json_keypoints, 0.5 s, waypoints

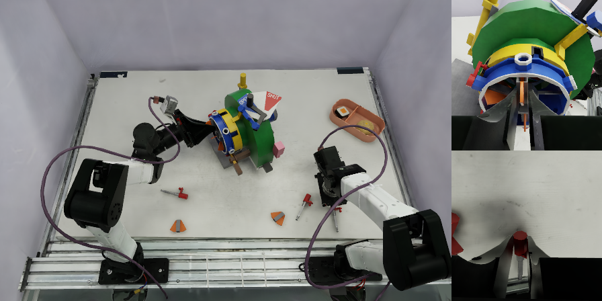R 198 -299 27, 29 -22 -93, 3 -97 23, 16. L 376 80 199, 51 -85 12, -78 -39 50, 11. Camera -165 18 971, 51 2 -86, -1 -100 -2
{"right": {"points": [164.1, -272.5, 138.5, 198.0, -280.9, 22.2, 198.9, -316.3, 30.8]}, "left": {"points": [315.5, 182.2, 183.7, 363.9, 73.6, 206.4, 388.3, 85.8, 190.7]}}

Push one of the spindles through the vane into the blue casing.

{"right": {"points": [166.6, -271.1, 153.2, 204.4, -287.3, 40.0, 204.7, -306.8, 44.7]}, "left": {"points": [315.8, 180.8, 184.1, 368.3, 74.2, 203.9, 383.9, 81.9, 194.0]}}
